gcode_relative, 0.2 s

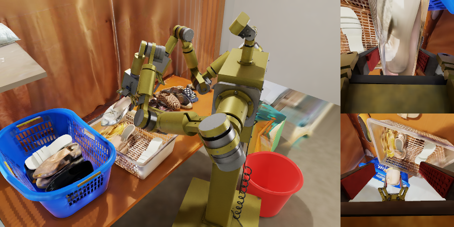R 498 -59 320, 31 56 -77, -94 6 -34, 83. L 542 89 287, 36 -5 -93, 92 -15 37, 62. Camera -71 994 966, 31 -76 -56, -93 -38 0

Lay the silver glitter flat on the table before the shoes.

T1 G91 G1 X1.1 Y14.9 Z7.2 A1.9 B0.6 C-2.6 S83.0
T2 G91 G1 X-5.5 Y-17.7 Z-2.0 A-0.4 B-0.5 C0.2 S21.4
